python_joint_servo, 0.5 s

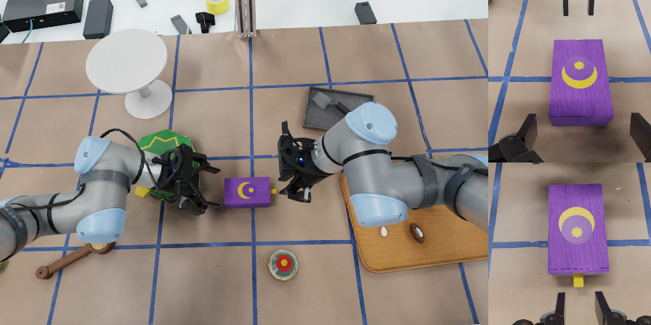R joints 96 -79 125 -139 -65 -84, 441 -83 69, -1 42 -91, 100 1 -1, 29. L joints -86 -105 -131 -37 45 94, 440 81 62, 0 -71 -71, -100 -1 0, 85. Camera 180 -19 796, 41 4 -91, -2 -100 -5
right.servo_j([1.672, -1.378, 2.176, -2.423, -1.140, -1.462])
right.gripper.move(0.029)
left.servo_j([-1.505, -1.838, -2.287, -0.639, 0.784, 1.646])
left.gripper.move(0.085)

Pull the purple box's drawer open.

right.gripper.move(0.030)
left.servo_j([-1.589, -1.961, -2.280, -0.438, 0.784, 1.524])
left.gripper.move(0.084)
